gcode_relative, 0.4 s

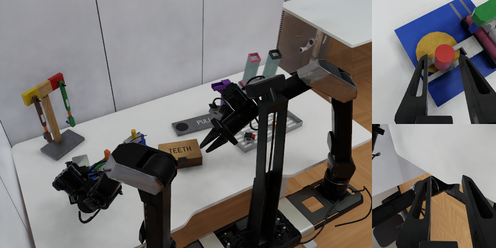R 198 63 130, 12 78 -61, -6 -61 -79, 33. L 289 422 67, 81 -12 -57, -15 -99 0, 35. Camera -504 504 922, 68 -36 -65, -48 -88 -1

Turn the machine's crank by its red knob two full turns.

T1 G91 G1 X0.0 Y0.0 Z0.0 A0.0 B0.0 C0.0 S33.8
T2 G91 G1 X-29.5 Y4.3 Z28.2 A-0.3 B0.6 C-0.3 S35.3
